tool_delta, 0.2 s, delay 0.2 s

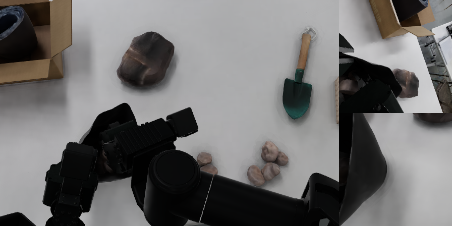R -116 940 233, -38 91 16, 36 31 -88, 36. L -169 878 212, -4 65 76, 96 23 -15, 9. Camera 1031, 0 95 31, 100 0 0

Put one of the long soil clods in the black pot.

R499501513500500500464 L500500500500500500491
